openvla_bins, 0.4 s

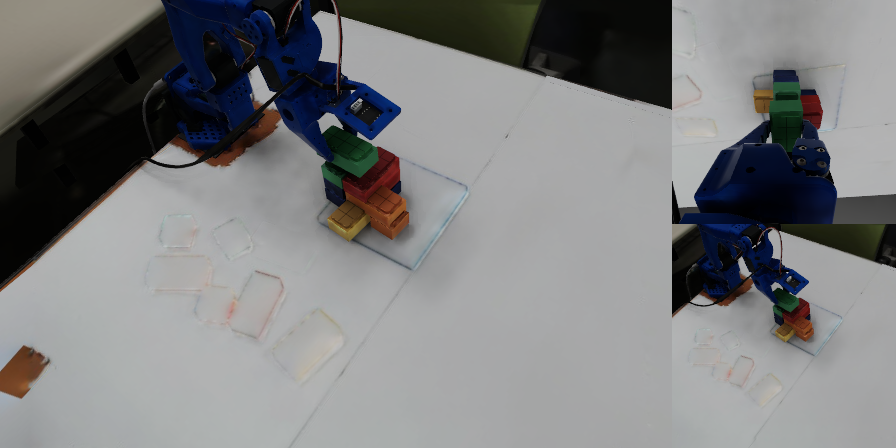R 1 -87 613, 31 69 65, 67 -65 37, 30. Camera 536, -11 -59 -80

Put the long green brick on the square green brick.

129 132 132 128 128 127 0
